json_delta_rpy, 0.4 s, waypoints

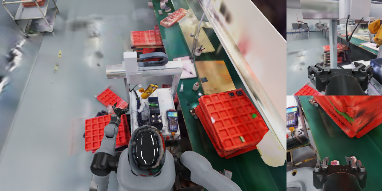R 46 -482 124, 50 -12 -86, -25 -97 -1, 56. L 541 215 180, 95 -16 -26, -16 -99 0, 102. Camera -153 1 1407, 53 3 -85, 4 -100 -1

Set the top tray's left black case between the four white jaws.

{"right": {"position": {"x": 38.9, "y": -22.9, "z": 141.3}, "rotation": {"roll": -0.9, "pitch": -1.3, "yaw": -2.2}}}
